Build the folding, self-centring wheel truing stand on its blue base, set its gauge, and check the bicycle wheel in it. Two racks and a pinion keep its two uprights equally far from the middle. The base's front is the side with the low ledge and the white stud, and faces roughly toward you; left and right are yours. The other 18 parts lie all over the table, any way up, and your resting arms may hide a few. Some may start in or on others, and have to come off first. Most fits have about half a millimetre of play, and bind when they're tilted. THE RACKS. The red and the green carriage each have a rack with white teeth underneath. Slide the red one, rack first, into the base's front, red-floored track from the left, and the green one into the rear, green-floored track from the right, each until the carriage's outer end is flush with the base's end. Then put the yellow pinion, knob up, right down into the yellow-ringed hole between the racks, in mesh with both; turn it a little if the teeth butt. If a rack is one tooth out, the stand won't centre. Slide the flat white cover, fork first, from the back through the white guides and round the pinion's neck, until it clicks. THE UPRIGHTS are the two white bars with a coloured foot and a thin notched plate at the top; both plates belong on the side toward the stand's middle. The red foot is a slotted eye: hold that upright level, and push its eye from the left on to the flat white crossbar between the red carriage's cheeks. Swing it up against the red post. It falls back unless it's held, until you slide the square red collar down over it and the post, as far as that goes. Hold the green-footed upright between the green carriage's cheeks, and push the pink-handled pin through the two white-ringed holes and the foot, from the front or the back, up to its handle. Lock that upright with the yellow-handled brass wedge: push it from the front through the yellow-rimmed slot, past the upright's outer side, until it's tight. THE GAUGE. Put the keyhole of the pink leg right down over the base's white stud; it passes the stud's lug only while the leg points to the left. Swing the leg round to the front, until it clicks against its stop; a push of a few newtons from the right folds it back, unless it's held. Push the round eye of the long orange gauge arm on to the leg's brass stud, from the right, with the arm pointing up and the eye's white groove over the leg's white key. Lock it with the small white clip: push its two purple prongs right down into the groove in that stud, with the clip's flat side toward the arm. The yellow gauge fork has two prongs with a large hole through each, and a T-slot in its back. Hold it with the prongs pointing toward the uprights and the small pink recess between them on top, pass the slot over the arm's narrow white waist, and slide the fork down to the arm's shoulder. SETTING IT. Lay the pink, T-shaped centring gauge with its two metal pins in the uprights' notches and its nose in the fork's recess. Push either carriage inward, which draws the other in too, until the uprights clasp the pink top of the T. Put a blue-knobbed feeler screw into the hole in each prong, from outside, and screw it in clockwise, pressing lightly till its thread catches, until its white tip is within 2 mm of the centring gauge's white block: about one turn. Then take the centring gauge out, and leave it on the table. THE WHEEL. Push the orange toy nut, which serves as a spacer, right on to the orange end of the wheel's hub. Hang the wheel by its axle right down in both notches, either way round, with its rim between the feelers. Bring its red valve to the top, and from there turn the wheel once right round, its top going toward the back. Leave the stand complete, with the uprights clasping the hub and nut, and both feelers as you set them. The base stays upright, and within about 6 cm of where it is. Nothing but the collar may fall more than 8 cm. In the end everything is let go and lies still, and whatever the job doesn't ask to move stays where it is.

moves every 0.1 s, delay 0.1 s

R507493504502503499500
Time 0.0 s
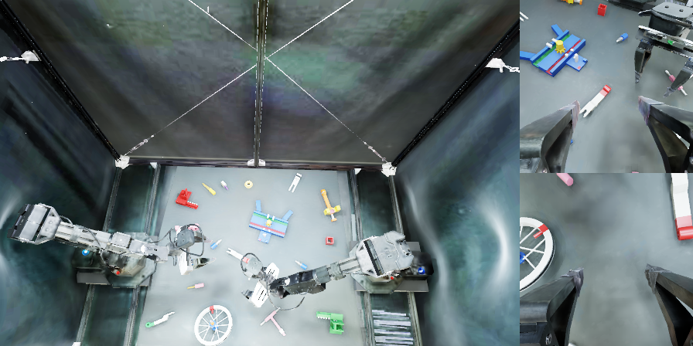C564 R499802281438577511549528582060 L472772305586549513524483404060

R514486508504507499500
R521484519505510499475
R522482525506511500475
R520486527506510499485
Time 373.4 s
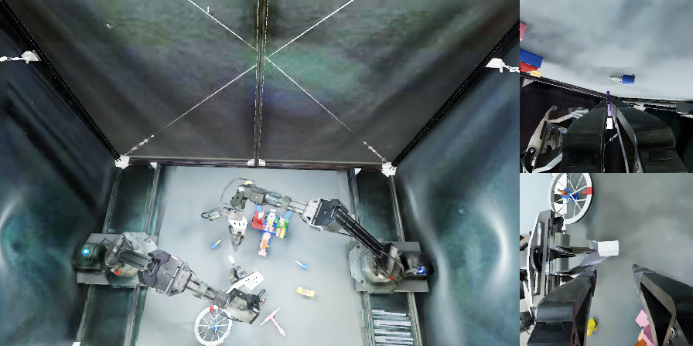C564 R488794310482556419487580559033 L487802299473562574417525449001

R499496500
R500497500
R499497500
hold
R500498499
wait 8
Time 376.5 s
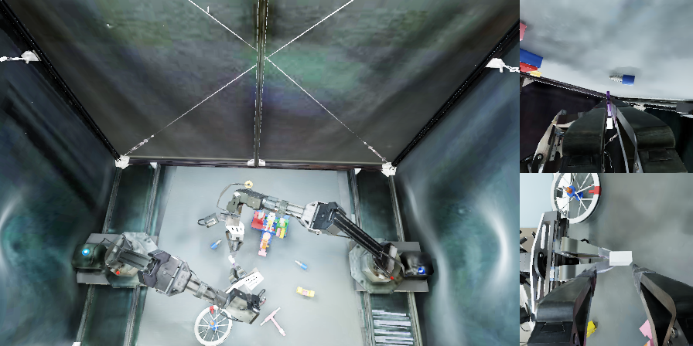C564 R486794305485557419481579559033 L487802299473562574417525449001

R499514494
R500516493
R501515493
R501517492499500497500
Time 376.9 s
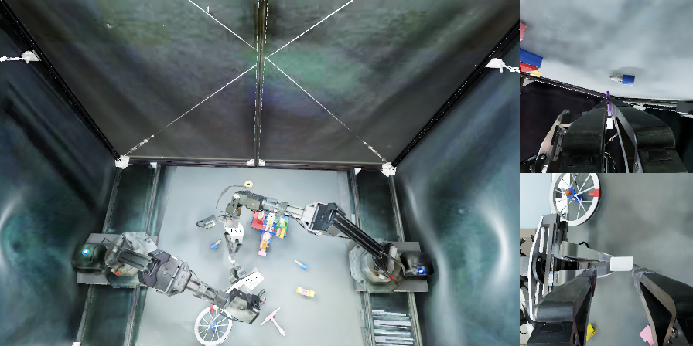C564 R485795304485558420481578560033 L487802299473562574417525449001

R501515494
R502514495
R503513494499499497500
R503513495499499497500
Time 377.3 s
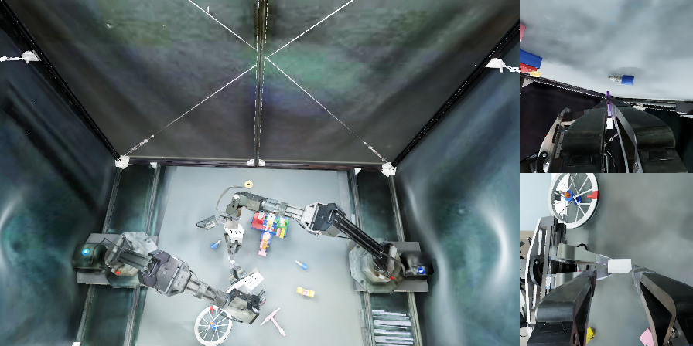C564 R485795303484558420481578560033 L487802299473562574417525449001

R503512496
R503512496
R502509496 L500498502
R502508496 L500499502
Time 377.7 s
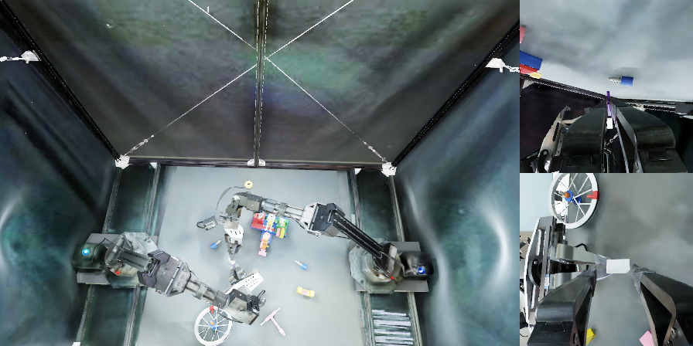C564 R485798303485557419483579559033 L487802299473562574417525450001

R501503497 L500499502
R499496504
R498496507
R498496507
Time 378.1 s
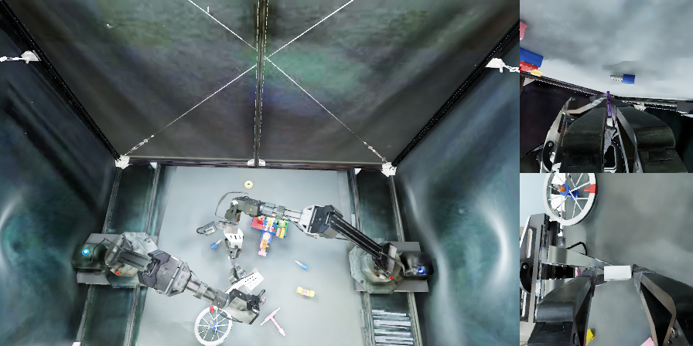C564 R486800300488557419483579558033 L487802299473561574417525450001

R499497506
R498496504
R499497502
R499497501
